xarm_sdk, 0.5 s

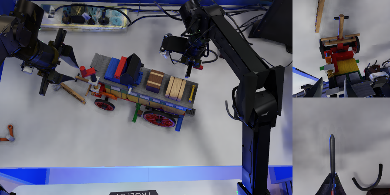R 442 -195 52, 5 -3 -100, 95 -32 5, 5. L 352 150 167, 5 -49 -87, 93 -30 22, 30. Camera -4 10 856, 38 -7 -92, -4 -100 6
right.set_servo_cartesian([442.4, -195.4, 52.3, 176.9, 1.0, 71.5])
right.set_gripper_position(52)
left.set_servo_cartesian([352.3, 150.3, 167.3, 165.8, 26.1, 66.0])
left.set_gripper_position(295)

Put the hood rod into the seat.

right.set_servo_cartesian([443.8, -172.1, 84.5, 177.7, -6.6, 64.4])
right.set_gripper_position(0)
left.set_servo_cartesian([333.1, 152.5, 222.3, 154.6, 21.6, 63.2])
